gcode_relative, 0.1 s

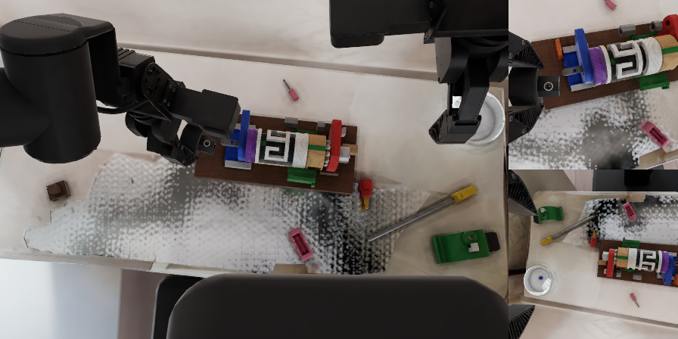R 361 -144 321, 1 -10 -99, 100 7 0, 100. L 331 147 93, -4 -25 -97, -98 22 -1, 44. Camera 135 36 855, 21 2 -98, 9 -100 0

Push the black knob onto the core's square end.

T1 G91 G1 X0.0 Y0.0 Z0.0 A0.0 B0.0 C0.0 S100.2
T2 G91 G1 X4.0 Y1.3 Z-4.2 A-0.1 B0.0 C3.2 S0.0
